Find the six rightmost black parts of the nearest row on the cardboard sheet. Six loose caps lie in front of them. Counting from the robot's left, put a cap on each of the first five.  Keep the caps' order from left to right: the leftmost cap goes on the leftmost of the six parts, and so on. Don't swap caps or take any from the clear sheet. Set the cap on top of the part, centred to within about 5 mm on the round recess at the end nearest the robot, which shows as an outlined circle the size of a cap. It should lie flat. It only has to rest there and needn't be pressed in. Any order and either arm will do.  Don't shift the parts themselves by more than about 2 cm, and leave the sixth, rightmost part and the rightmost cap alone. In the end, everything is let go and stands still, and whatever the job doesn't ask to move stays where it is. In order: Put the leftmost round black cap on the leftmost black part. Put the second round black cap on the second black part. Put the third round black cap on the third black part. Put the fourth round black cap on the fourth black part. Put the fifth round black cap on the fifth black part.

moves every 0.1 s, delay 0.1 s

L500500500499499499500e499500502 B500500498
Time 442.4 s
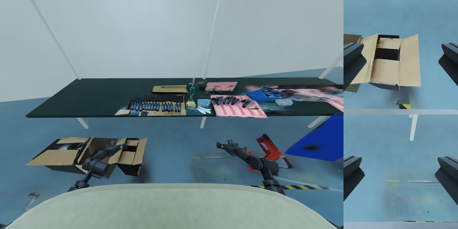C543 R601697375498565576600499503078e606644239 L397698373499567574600499502079e394644238 E500543

R498500499 L500502501497498497500e497499507
R498500499 L499504503494497495500e493498515
L498505503491495493500e490496523
L498503502489493492500e487494529
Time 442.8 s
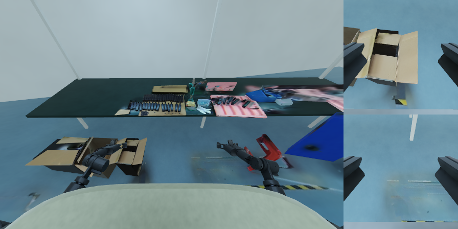C543 R601698375498565576600499503078e607644239 L397700373500572570599493507079e392643243 E500543

L497501500487491491500e485492533
L495499497485490491500e483488537
L494495493483490491500e481484539
L492489489482490492500e480481540
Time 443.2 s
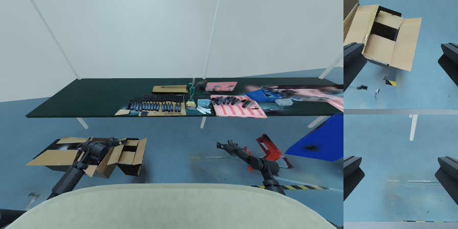C543 R601698375498565576600499503078e607644239 L395701372502585553595483525079e384639258 E500543

L489483485482489494500e480478539
L487479481482489496500e480475537
L486474478482490497500e481474534
L485470476483491498500e483473530
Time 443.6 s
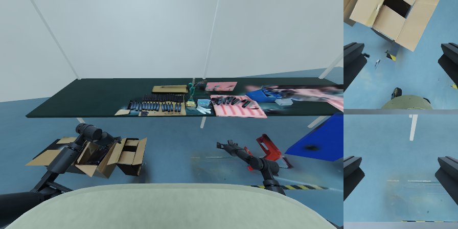C543 R601698375498565576600499503078e607644239 L389694364502596527587485546079e375629274 E500543

L484469476485491500500e485474525
L486471478487492500500e487477520
L489474481490494500500e489480515
L492479485493496500500e492486510
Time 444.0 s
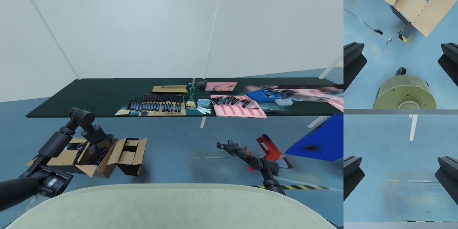C543 R601698375498565576600499503078e607644239 L382681354500600506579496561079e369618284 E500543

L496488491496498500500e497492506
L500496497e500497502
L502499499
L503500499
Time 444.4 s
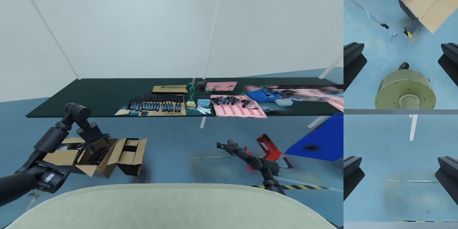C543 R601698375498565576600499503078e607644239 L379677351499600500577500564079e367615287 E500543

L503501500
L503501500
L503500499
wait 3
B505502495
B509504489
B514505485
B517506482
B518507481
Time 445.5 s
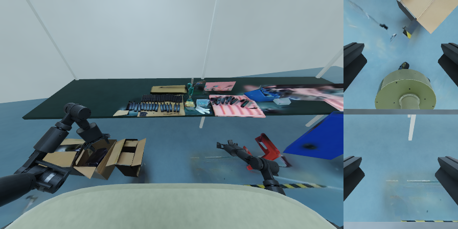C543 R604696376500565576600499501078e607642239 L382675356499600500578500562079e368613292 E500543

B518507480
B518508480
B518508480
B518508480
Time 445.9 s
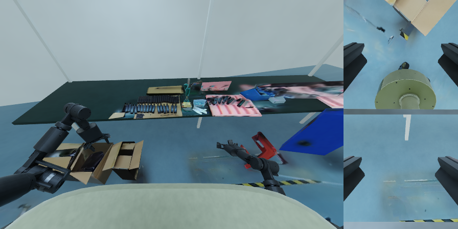C543 R602694375499565576600499502078e606640239 L380673353499600500578500563079e366612289 E500543

B518507480
B518507480
B518507480
B518507480
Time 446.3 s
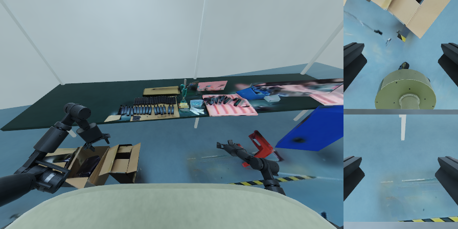C543 R603695379500565576600499502078e606642243 L380674359499600500578500562079e367613295 E500543

B518507480
B518508480
B518508480
B518508480
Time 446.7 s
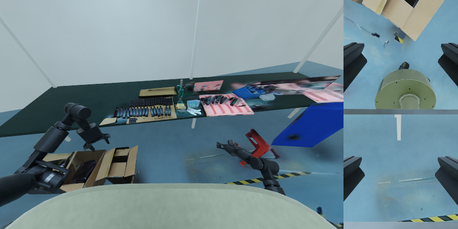C543 R602695376499565576600499502078e606641240 L380674354499600500578500563079e367612290 E500543

B518508480
B518507480
B518507480
B518507480
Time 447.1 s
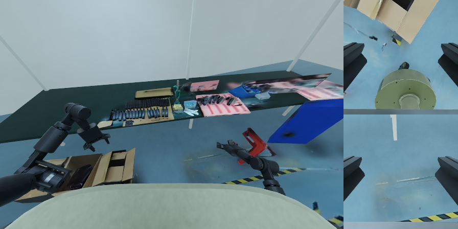C543 R605696377499565576600499503078e610642240 L383675353499600500577500563079e370613289 E500543

B518507480
B518508480
B518508480
B518508480
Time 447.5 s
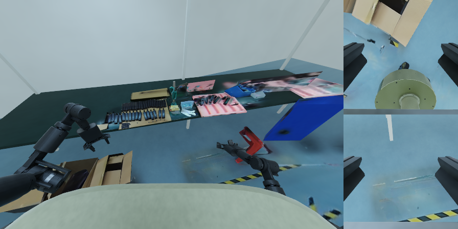C543 R606695377498565576600499503078e611641240 L384674353499600500577500563079e371612289 E500543

B518508480
B518507480
B518507480
B518507480
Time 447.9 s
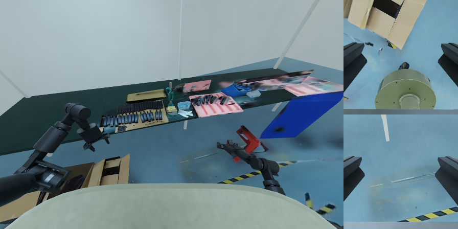C543 R601691378500565576600499501078e603637241 L378670358499600500578500562079e364608294 E500543

B518508480
B517508480
B517508480
B517508480
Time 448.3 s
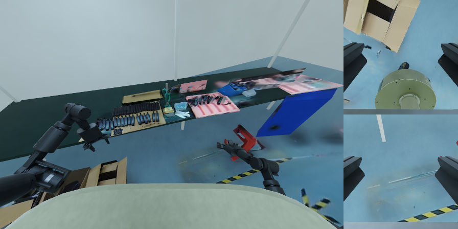C543 R602694375499565576600499502078e605640238 L379673353499600500578500563079e366612289 E500543

B518508480
B518508480
B518507480
B518507480
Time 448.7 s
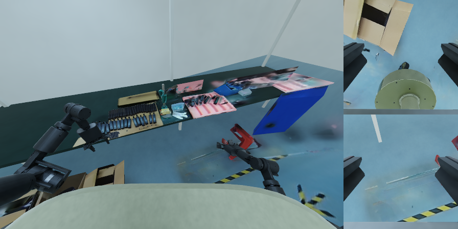C543 R602691375499565576600499503078e606637239 L380670352499600500577500563079e367608287 E500543

B518507480
B518507481
B518508480
B517508480
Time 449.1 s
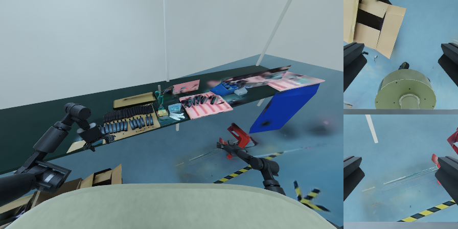C543 R601693375499565576600499502078e605640239 L379672353499600500578500563079e366611289 E500543

B517508480
B517507480
B517507480
B518507480
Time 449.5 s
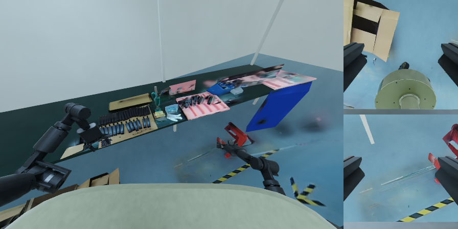C543 R605696375499565576600499502078e608642239 L383675354499600500578500563079e369613290 E500543

B518507480
B518507480
B518507480
B518506480
